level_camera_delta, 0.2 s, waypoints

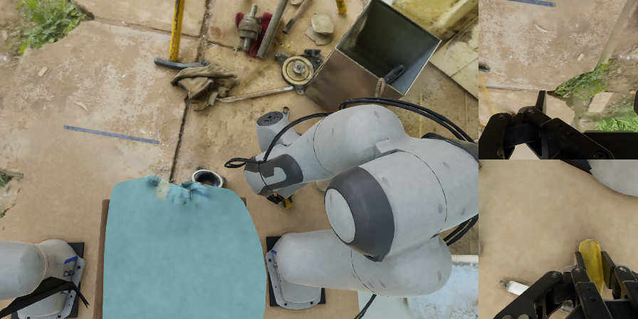R 260 1009 150, 31 82 -48, -84 0 -54, 22. L -500 641 305, -2 88 48, -100 -1 -2, 88. Camera 1029, 10 96 27, 99 -11 0

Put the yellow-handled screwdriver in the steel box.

R499454497500499500478 L500500500500500500501
